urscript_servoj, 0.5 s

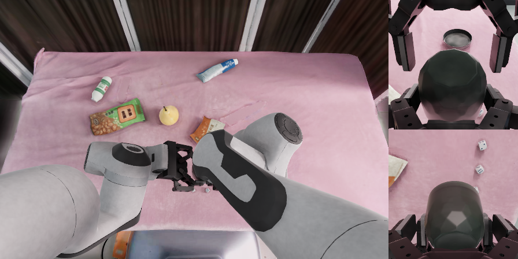R joints 8 -4 9 -151 47 146 22, 402 -75 134, 0 42 -91, -100 1 0, 85. L joints -19 12 -2 -144 -92 131 104, 401 -50 111, 1 -82 -57, -100 -1 0, 68. Camera 232 -37 851, 38 0 -93, -3 -100 -1
servoj([0.1419, -0.0695, 0.1588, -2.6436, 0.8285, 2.5455, 0.3885]) # right
rq_move(0) # right
servoj([-0.3265, 0.2015, -0.0351, -2.5083, -1.6053, 2.2789, 1.8139]) # left
rq_move(50) # left

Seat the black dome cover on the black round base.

servoj([0.1459, -0.0553, 0.1676, -2.6357, 0.8380, 2.5512, 0.3761]) # right
rq_move(9) # right
rq_move(91) # left
